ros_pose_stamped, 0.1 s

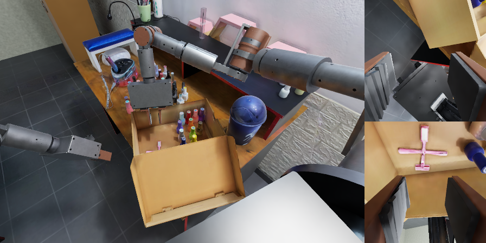R 575 -124 162, -37 11 -92, -32 -95 1, 30. L 511 85 150, 1 -54 -84, -55 -71 44, 42. Base. Head -25 50. Camera 146 -35 659, 58 -27 -77, -43 -90 0
right_pose: {position: {x: 0.5751, y: -0.1236, z: 0.1615}, orientation: {x: -0.967, y: 0.160, z: 0.198, w: 0.026}}
right_gripper: {position: 0.0296}
left_pose: {position: {x: 0.5110, y: 0.0852, z: 0.1498}, orientation: {x: 0.919, y: -0.275, z: 0.087, w: 0.268}}
left_gripper: {position: 0.0417}
base: {forward: 0.0000, left: 0.0000, turn_left: 0.000}
head: {pan: -0.437, tilt: 0.873}

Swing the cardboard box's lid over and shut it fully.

right_pose: {position: {x: 0.5677, y: -0.1544, z: 0.2033}, orientation: {x: -0.969, y: 0.172, z: 0.176, w: 0.021}}
right_gripper: {position: 0.0352}
left_pose: {position: {x: 0.4731, y: 0.0793, z: 0.1285}, orientation: {x: 0.867, y: -0.309, z: 0.083, w: 0.383}}
left_gripper: {position: 0.0505}
base: {forward: 0.0000, left: 0.0000, turn_left: 0.005}
